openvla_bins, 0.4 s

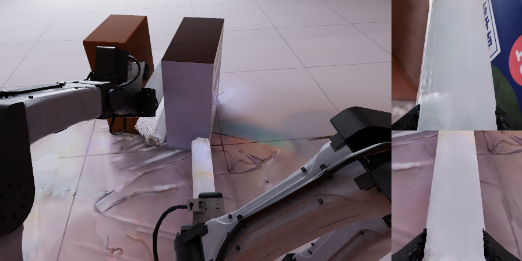R 19 191 547, 1 -15 99, 100 -4 -1, 41. L -127 -67 726, 25 -4 97, 97 1 -25, 48. Camera 585, -2 -74 -67

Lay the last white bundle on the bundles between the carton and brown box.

127 128 128 128 128 128 0 128 128 129 128 128 128 11
